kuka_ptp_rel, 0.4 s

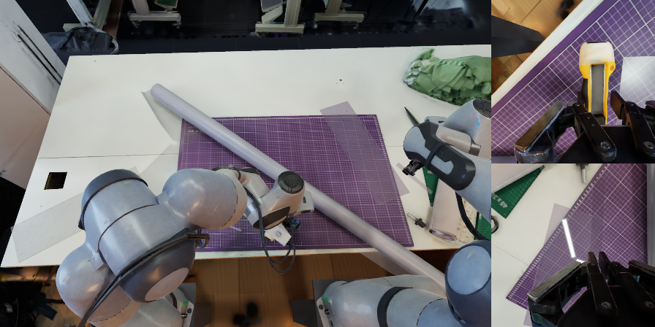R joints 5 -14 -34 -141 -9 130 -61, 394 -528 207, 2 0 -100, -62 79 -1, 12. L joints -27 14 -27 -140 8 152 -20, 272 -99 50, -4 -2 -100, 65 76 -4, 43. Camera 8 32 1056, 45 -1 -89, -3 -100 0

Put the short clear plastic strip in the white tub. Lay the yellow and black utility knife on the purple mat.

R: PTP_REL {A1 -4.47, A2 11.90, A3 -7.38, A4 10.56, A5 11.03, A6 0.04, A7 -17.01}
R: GRIP(0.2)
L: PTP_REL {A1 0.46, A2 0.02, A3 -0.48, A4 0.02, A5 0.62, A6 -0.01, A7 -0.36}
L: GRIP(2.3)
